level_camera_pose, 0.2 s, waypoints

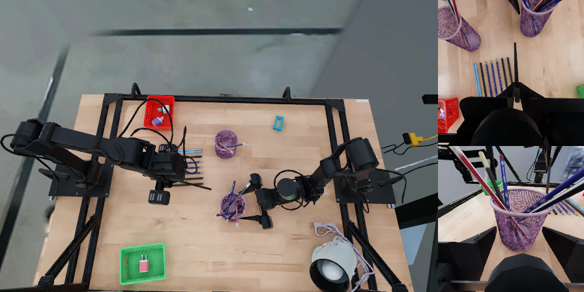R 92 987 207, -92 36 -17, -18 0 98, 77. L -133 903 276, 35 94 2, -11 7 -99, 6. Camera 1036, 1 92 40, 100 -2 0
R523747302408536483482500598077 L467726319535594502489507401006

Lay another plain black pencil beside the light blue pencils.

R523747302408536483482500598037 L463730318537593503501503400000
